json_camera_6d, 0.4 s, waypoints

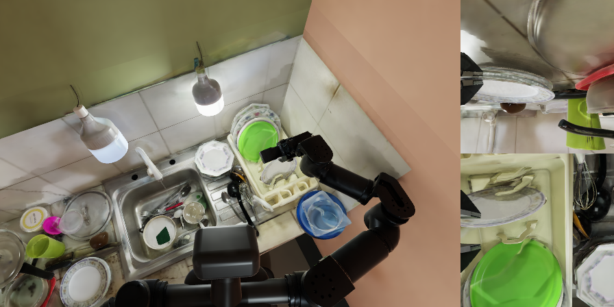R 215 4 1077, -11 20 97, -36 -92 15, 29. L -598 630 985, -4 -69 73, -2 -73 -69, 4. Camera 1194, -2 -47 -88
{"right": {"position": [0.215, 0.004, 1.077], "rotation": [-0.927, 0.331, -0.176, -0.357, -0.922, 0.151], "gripper": 0.029}, "left": {"position": [-0.598, 0.630, 0.985], "rotation": [-0.999, 0.045, -0.014, -0.023, -0.726, -0.688], "gripper": 0.004}}

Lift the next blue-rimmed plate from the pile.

{"right": {"position": [0.215, 0.004, 1.077], "rotation": [-0.928, 0.333, -0.169, -0.358, -0.922, 0.148], "gripper": 0.030}, "left": {"position": [-0.596, 0.644, 0.978], "rotation": [-0.999, 0.047, -0.012, -0.025, -0.724, -0.689], "gripper": 0.000}}
